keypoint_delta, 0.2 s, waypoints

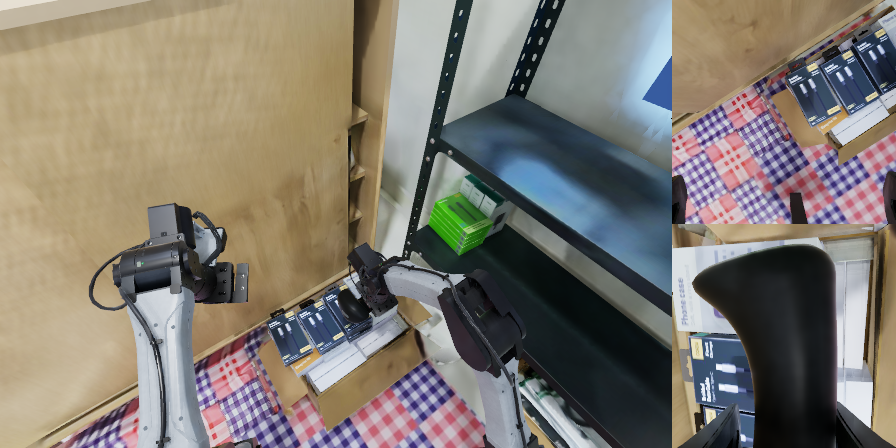R 91 873 492, 0 95 31, 54 26 -80, 45. L -234 576 354, -1 90 44, 100 -1 4, 98. Camera 1264, -1 75 66, 100 2 0

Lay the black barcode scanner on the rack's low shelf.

R535457488525504480473483551
